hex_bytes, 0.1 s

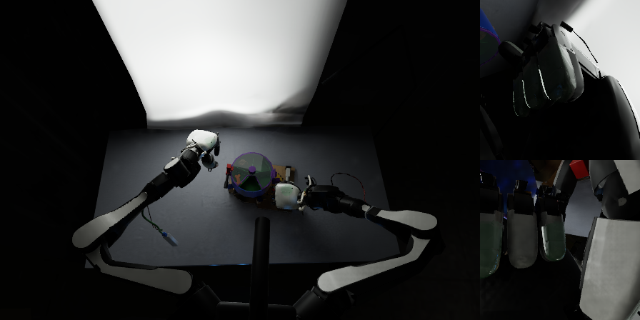R 181 1146 375, -2 99 -13, 99 0 -15, 17, tips 44 92 64, 48 54 70, 19 76 -1, 32 72 -13, 47 73 -29. L -91 1004 474, 54 84 -7, 13 0 99, 23, tips 14 -96 66, 20 -49 72, 9 -76 -4, 27 -74 -14, 44 -77 -30. Camera 1209, 0 91 42, 100 0 0

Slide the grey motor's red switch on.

7D68028088057D57FDBE4800800800800800800800800800800800800800800800800800800800800800B31800800800800800800800800800800800800800800800
